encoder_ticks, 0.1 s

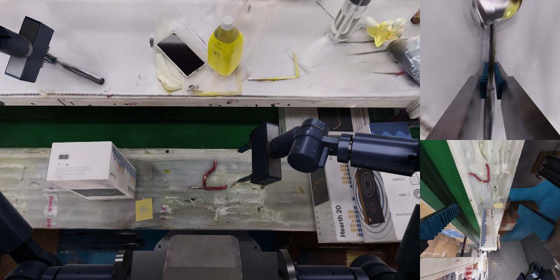R joints 28 73 147 100 130 -40 -28, 335 -108 355, -1 46 -89, -100 3 3, 91. L joints -43 64 59 -38 42 -76 115, 638 485 477, 43 5 -90, 85 -37 38, 9. Camera 74 -10 1261, 36 0 -93, 0 -100 0
2362,2883,3726,3187,3522,1596,1735,91,1558,2772,2716,1615,2526,1186,3352,9

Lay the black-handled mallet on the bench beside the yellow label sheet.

2362,2883,3726,3187,3522,1596,1735,92,1556,2784,2720,1651,2515,1155,3367,0
